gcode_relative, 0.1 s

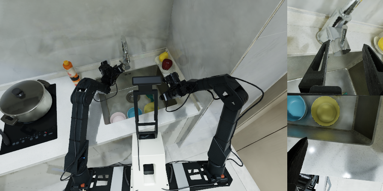R 355 -148 330, 44 16 -88, 34 -94 0, 100. L 608 158 340, 94 -26 -24, -11 -86 49, 41. Camera -157 27 1131, 54 -3 -84, -6 -100 0

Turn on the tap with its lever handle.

T1 G91 G1 X-0.5 Y0.5 Z-1.9 A0.0 B0.0 C0.0 S100.8
T2 G91 G1 X8.6 Y-3.2 Z-2.5 A0.4 B-0.3 C0.0 S41.6
